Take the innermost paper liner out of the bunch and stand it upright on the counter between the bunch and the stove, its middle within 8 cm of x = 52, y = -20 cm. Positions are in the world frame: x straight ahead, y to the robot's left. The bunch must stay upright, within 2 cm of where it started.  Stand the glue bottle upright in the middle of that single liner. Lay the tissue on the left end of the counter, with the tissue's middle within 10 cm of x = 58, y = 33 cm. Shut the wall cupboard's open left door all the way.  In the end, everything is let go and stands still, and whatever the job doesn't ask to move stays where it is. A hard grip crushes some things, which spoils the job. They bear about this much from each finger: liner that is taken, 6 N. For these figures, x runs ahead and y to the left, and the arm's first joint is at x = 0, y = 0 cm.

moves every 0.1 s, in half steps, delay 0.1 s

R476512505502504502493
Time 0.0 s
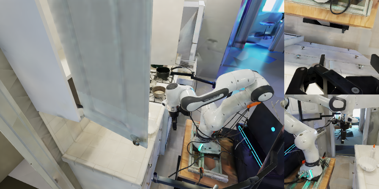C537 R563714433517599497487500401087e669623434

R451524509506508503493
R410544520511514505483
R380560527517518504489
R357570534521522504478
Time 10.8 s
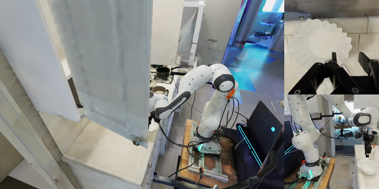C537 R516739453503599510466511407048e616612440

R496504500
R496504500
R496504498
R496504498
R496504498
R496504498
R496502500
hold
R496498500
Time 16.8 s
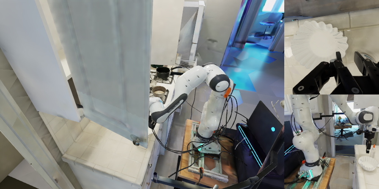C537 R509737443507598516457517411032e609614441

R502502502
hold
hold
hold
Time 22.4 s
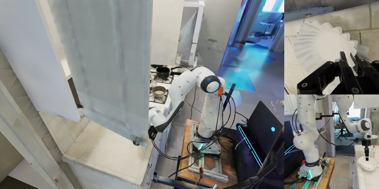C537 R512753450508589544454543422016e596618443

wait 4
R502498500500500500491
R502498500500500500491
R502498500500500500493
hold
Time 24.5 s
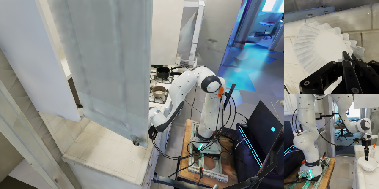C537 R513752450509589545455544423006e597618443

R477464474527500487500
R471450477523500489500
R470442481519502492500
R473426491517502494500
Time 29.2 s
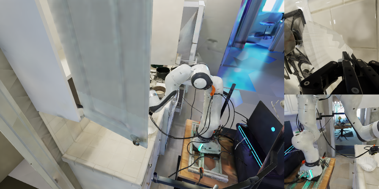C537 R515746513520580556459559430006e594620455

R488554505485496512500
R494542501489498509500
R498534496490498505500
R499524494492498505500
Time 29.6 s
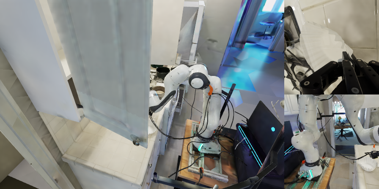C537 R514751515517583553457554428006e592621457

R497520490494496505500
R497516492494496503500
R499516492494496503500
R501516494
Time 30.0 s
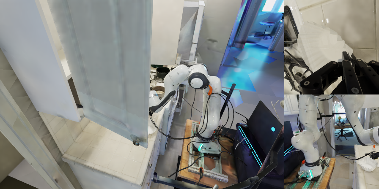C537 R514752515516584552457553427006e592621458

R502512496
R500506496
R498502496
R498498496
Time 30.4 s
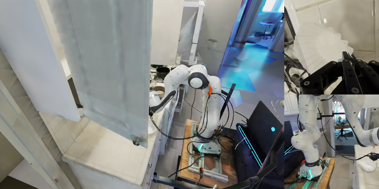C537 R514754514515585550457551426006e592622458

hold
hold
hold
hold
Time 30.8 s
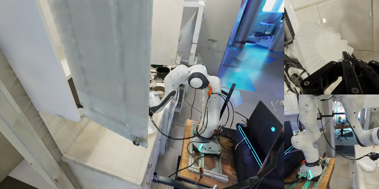C537 R514754514515585550458551425006e592622458

R500498502502502500518
R500498502502502500518
R500498502502502500516
R500498502502502500507
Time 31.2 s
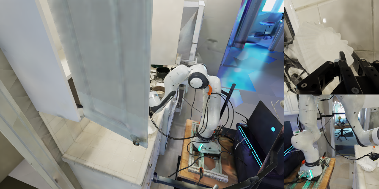C537 R514754514515585550457551425021e592622458

hold
hold
hold
hold
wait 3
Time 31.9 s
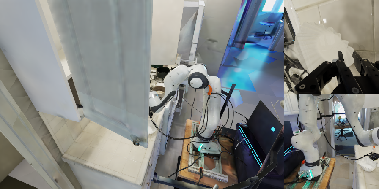C537 R514754514515585550457551426025e592622458

R495476487
R491454471
R487428457
R488408447
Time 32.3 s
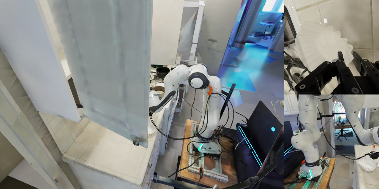C537 R513752513516585551456552427025e593621457

R493380432
R496360422
R496376408488478505500
R495398398481462512500
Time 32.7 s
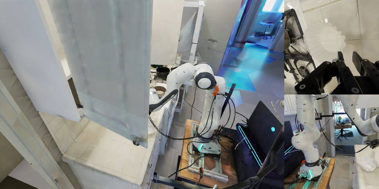C537 R510736503515585551455552427025e600617452

R500434389472442519510
R503462383466430524510
R505478375463424528514
R506482371463420530506
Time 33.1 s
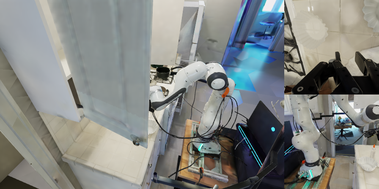C537 R505725486496591540472538412036e613613445

R504482369463420532511
R502480369463420534506
R500480369464420536511
R498480371466420538506
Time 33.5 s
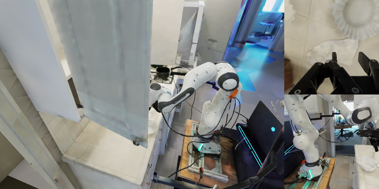C537 R503724466472595514505516401048e625612443

R497480382468426536509
R496482392471430533500
R497484416477444529506
R497486436482456524500
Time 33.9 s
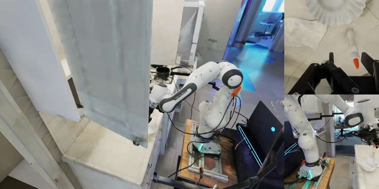C537 R502722447459590484539501408058e631612449

R500490466492474519500
R503492488498486514500
R502494502499494510500
R503496508501496510500
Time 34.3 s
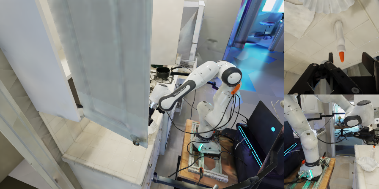C537 R501720440457586473551498414060e631613454

R503496510501498508500
R503498508501498508500
R505498506499498506500
R504498504
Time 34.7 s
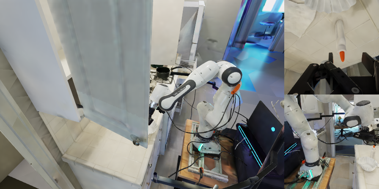C537 R501720440456585472552499415060e632613454

R502498502
hold
hold
hold
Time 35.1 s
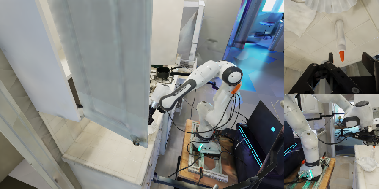C537 R502720441454584471553500415060e633613456

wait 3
R485526496500498502500
R473550489500494502500
R462576484502492502500
R452594483504492500500
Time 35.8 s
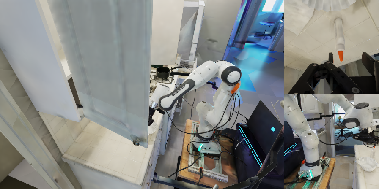C537 R501722439453583469554498416060e630613456

R442596482506494497500
R434592483508496497500
R432578487510498499500
R436566489510498499500
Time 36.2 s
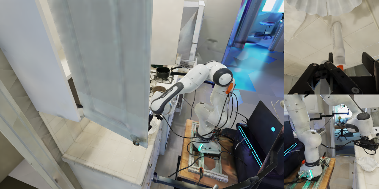C537 R497735435454582466556497417060e616613451

R451546493508498499500
R464526498
R474512499
R480502498
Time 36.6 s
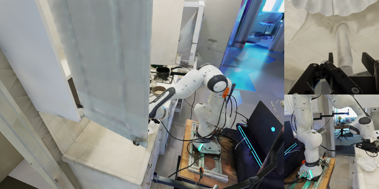C537 R492742434454584470556501417060e605615441

R484498498
R486498498
R488500499
R492502501
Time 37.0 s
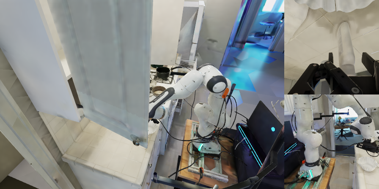C537 R491742434454583469556500417060e604615440

R496504500
R498504502
hold
hold
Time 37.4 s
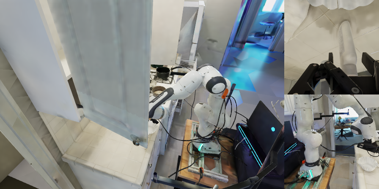C537 R490742434455584469557500418060e603615439

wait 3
R502498496
R502498496
R502498498
hold
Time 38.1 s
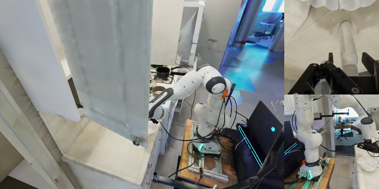C537 R490742434455584469557500417060e603615439

R502498500500500500460
R502498500500500500460
R502498500500500500460
R502498500500500500460
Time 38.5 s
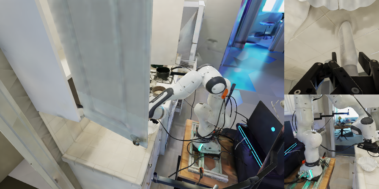C537 R490743434455584469557500418043e603615439

R502498500500500500461
R502498500500500500471
R502498500500500500473
R502498500500500500473
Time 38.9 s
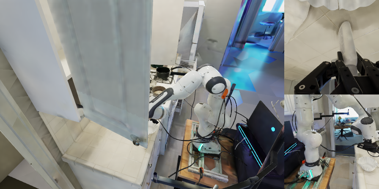C537 R490742434455584469557500418027e603615439

R502498500500500500473
hold
hold
hold
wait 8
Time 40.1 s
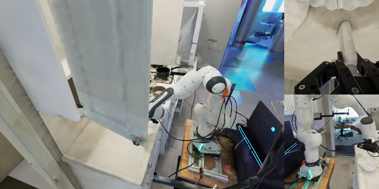C537 R490742434455584469557500418027e604615440

hold
R495466507
R489432511
R488392536498510500490
R490364557494518503490
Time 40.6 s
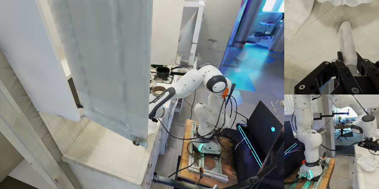C537 R489738435456585471557502418027e606615442

R502384594492544503490
R515416619492566503490
R525456642494582503490
R530488650496590500490
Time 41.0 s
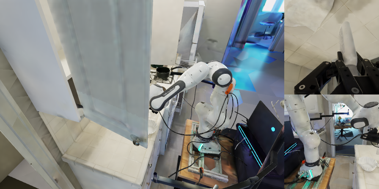C537 R487721451449584481538502407027e618613452

R537508657496594498490
R542516662496594496490
R549520660496584496490
R555524657496576496490
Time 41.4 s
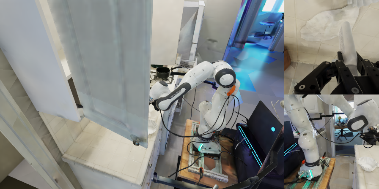C537 R492718475444583505493501400027e624612450

R563526652496562498490
R570528647496554498490
R578528642496546498490
R583528640496542496490
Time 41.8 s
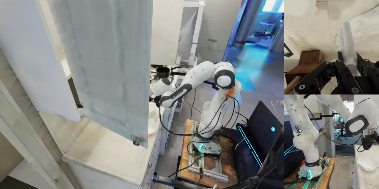C537 R502719498448583522462501408027e625612447

R585526632496540496490
R584526624496538498490
R569524601496530498490
R557524578496524498490
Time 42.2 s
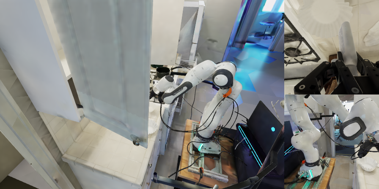C537 R514720518454583532445501417027e626612447

R533522547498516498490
R517520524498510498490
R505520512496506496490
R501520506496504496490
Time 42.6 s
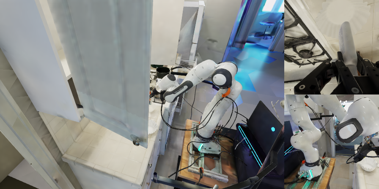C537 R519721526456582535439501421027e626612447

R500520504
R500520504
R500520504
R498516504
R499510506
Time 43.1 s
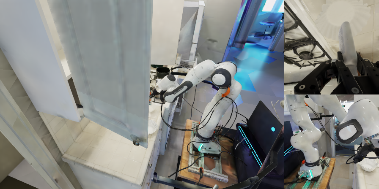C537 R520722525456583535438500422027e626612448

R497502506
R497498506
R498496504
R500498502
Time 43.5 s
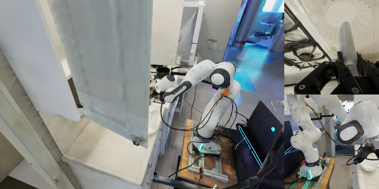C537 R519723526457584534438500422027e624612449

R500498502
hold
hold
hold
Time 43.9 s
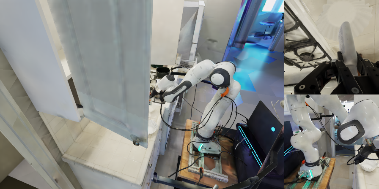C537 R520723527458584534437500422027e624612449

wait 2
R502524496
R504546496500498500490
R506568495
R506578495500496502490
R506568497
